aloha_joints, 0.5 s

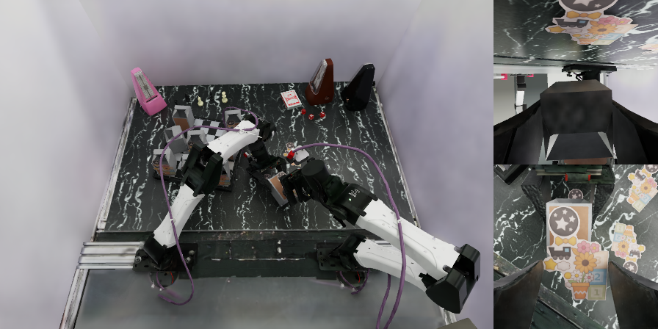R joints 47 52 42 -31 9 9, 200 -124 165, 63 43 -65, 56 -83 -1, 72. L joints -40 146 127 -84 39 -69, 250 -78 70, -54 -37 -76, 55 -84 1, 62. Camera -157 -3 956, 48 3 -88, 0 -100 -3
[-0.699, 2.546, 2.225, -1.473, 0.675, -1.197, 0.70, 0.814, 0.902, 0.741, -0.548, 0.149, 0.159, 0.81]

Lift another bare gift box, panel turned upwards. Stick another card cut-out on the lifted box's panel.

[-0.699, 2.546, 2.225, -1.473, 0.675, -1.197, 0.66, 0.814, 1.122, 0.862, -0.541, 0.145, 0.160, 0.77]
